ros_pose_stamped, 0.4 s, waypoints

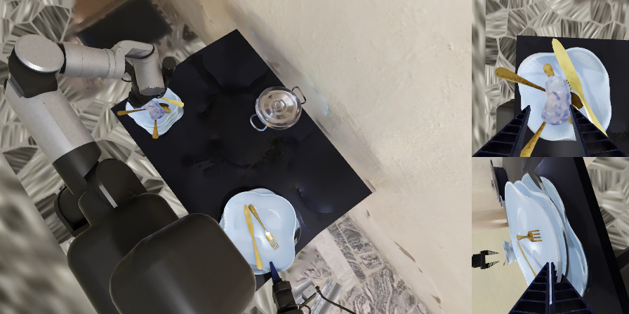R 192 -173 58, 41 75 -51, -24 -45 -86, 5. L 198 535 143, -16 33 -93, 99 9 -14, 57. Camera 164 -13 1098, 15 19 -97, 78 -62 0
right_pose: {position: {x: 0.1916, y: -0.1725, z: 0.0577}, orientation: {x: -0.843, y: 0.213, z: -0.124, w: 0.479}}
right_gripper: {position: 0.0049}
left_pose: {position: {x: 0.1977, y: 0.5352, z: 0.1435}, orientation: {x: -0.672, y: -0.716, z: -0.066, w: 0.176}}
left_gripper: {position: 0.0575}

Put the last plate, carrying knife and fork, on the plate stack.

right_pose: {position: {x: 0.1914, y: -0.1716, z: 0.0507}, orientation: {x: -0.843, y: 0.213, z: -0.124, w: 0.478}}
right_gripper: {position: 0.0000}
left_pose: {position: {x: 0.1978, y: 0.5351, z: 0.1431}, orientation: {x: -0.672, y: -0.717, z: -0.068, w: 0.173}}
left_gripper: {position: 0.0564}
